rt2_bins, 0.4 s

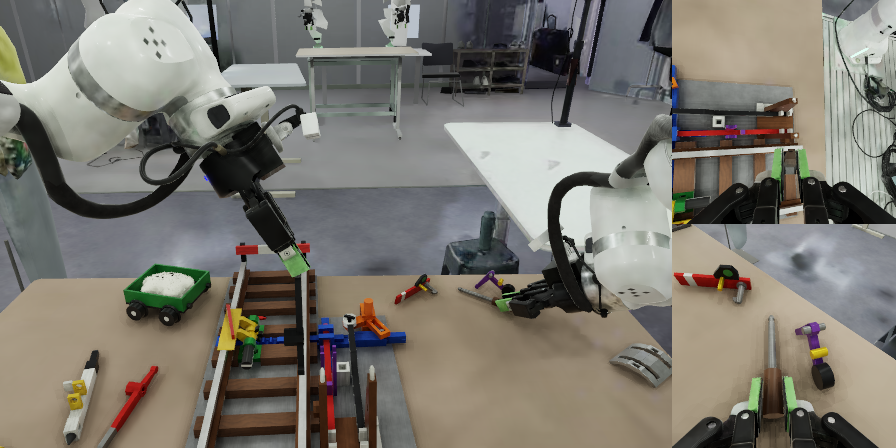R 678 -347 17, 56 61 -55, 74 -68 0, 17. L 414 20 254, -30 -52 -80, -92 -6 38, 11. Camera -108 -34 557, 90 1 -43, 1 -100 -1

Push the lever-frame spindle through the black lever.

0 118 133 156 127 129 133 254 128 128 128 128 128 128 255
